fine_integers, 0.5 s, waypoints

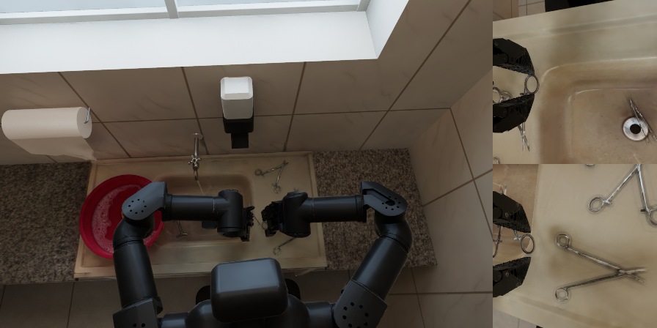R 328 -90 69, -2 22 -97, -100 -10 0, 38. L 314 -18 72, -1 -13 -99, 100 -6 0, 32. Camera 70 -10 1346, 38 -2 -92, -8 -100 -1
32755,-9041,6854,-22072,20006,2542,3842,31372,-1781,7157,22213,20815,-1472,3199

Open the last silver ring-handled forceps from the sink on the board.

32822,-9039,6737,-22052,20025,2496,0,31372,-1822,7161,22222,20792,-1466,0
